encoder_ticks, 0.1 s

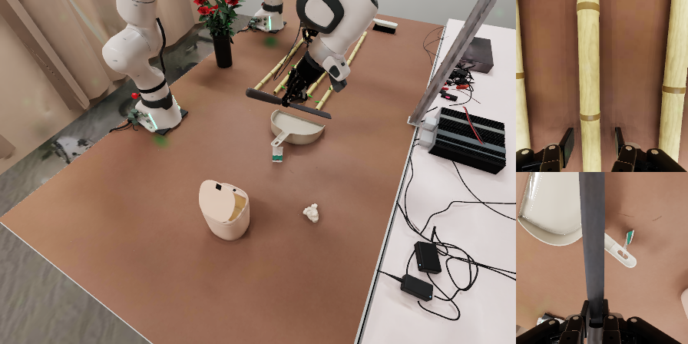R joints 8 27 3 -84 -6 82 -25, 545 -447 246, -44 -16 -88, 56 -81 -13, 17. L joints -18 7 -6 -160 6 165 59, 336 373 16, -2 1 -100, -100 -3 2, 48. Camera 817 -1084 770, -32 52 -79, 87 49 -3
2137,2357,2083,1097,1984,2980,1764,17,1840,2122,1977,230,2121,3921,2718,48

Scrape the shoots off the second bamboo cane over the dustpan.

2137,2357,2083,1097,1984,2980,1764,0,1839,2129,1980,227,2121,3943,2708,48
